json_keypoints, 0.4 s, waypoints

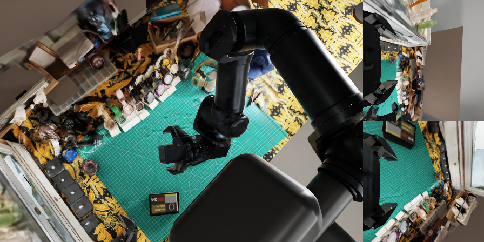R 282 -25 87, 52 42 -74, 75 -64 16, 107. L 248 224 276, 94 -17 -28, -17 -98 1, 107. Camera 176 6 1048, 14 -14 -98, -72 -70 0
{"right": {"points": [219.4, -76.1, 175.8, 233.9, 15.1, 76.4, 329.2, -65.7, 96.7]}, "left": {"points": [134.5, 243.8, 310.1, 236.9, 161.2, 276.7, 258.8, 285.9, 275.5]}}

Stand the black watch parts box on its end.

{"right": {"points": [96.7, 18.5, 161.5, 93.6, 112.3, 63.6, 189.7, 29.9, 63.4]}}
